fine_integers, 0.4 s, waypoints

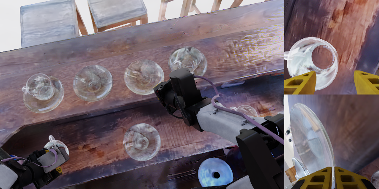R 359 -62 173, 56 42 -71, -59 -40 -70, 3. L 156 308 98, 32 -27 -91, -85 -51 -15, 46. Camera 50 17 940, 36 -3 -93, -8 -100 0
35863,-6237,17314,-21330,11206,-4278,258,15598,30809,9804,25828,-15187,6558,4615

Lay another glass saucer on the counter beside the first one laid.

37027,-5904,18722,-20928,10961,-4744,0,15593,30803,9800,25825,-15180,6557,4682
